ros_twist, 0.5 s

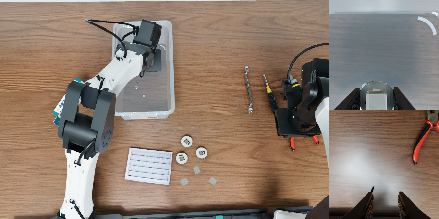R 245 -290 142, -1 1 -100, 4 -100 -1, 26. L 514 95 25, 42 1 -91, 3 -100 0, 32. Camera 24 4 926, 34 3 -94, 0 -100 -3

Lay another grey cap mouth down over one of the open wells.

right_twist: {linear: {x: 0.000, y: 0.000, z: 0.000}, angular: {x: 0.00, y: 0.00, z: 0.00}}
right_gripper: {position: 0.025}
left_twist: {linear: {x: 0.012, y: -0.003, z: 0.090}, angular: {x: -0.02, y: -0.06, z: 0.00}}
left_gripper: {position: 0.049}
